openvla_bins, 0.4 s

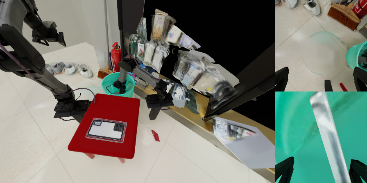R -183 103 1002, -18 83 53, -9 -55 83, 75. L -507 -294 561, -17 19 97, 98 -7 18, 90. Camera 892, 8 -65 -76

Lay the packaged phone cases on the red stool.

129 126 123 128 128 128 216 128 128 128 128 128 128 255
